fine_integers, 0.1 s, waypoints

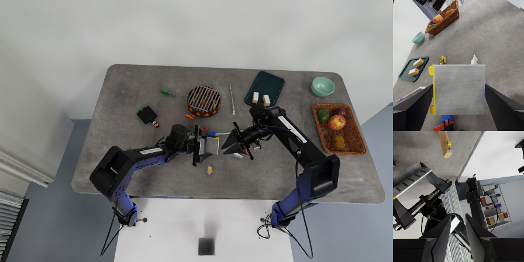R 225 -73 212, -30 81 -50, -95 -21 23, 20. L 287 -31 118, 22 -88 -42, -82 6 -56, 69. Camera -126 47 979, 49 -1 -87, 1 -100 2
22542,-7263,21174,-17548,16071,12304,2042,28731,-3087,11815,13019,-20047,14475,6920

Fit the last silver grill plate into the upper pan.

22551,-7299,21194,-17527,16102,12314,1882,28244,-3663,13996,11348,-20142,15866,2849
